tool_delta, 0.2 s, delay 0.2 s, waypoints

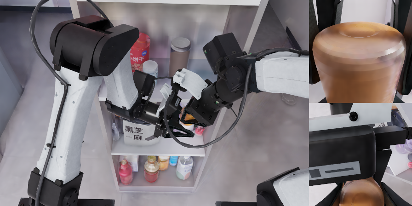R 98 501 391, -44 87 23, 47 0 88, 38. L 112 555 384, 93 10 -36, -36 -1 -93, 34. Camera 283, 2 76 65, 100 -2 0

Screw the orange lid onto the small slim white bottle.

R499502495504497487483 L495499500501498500485
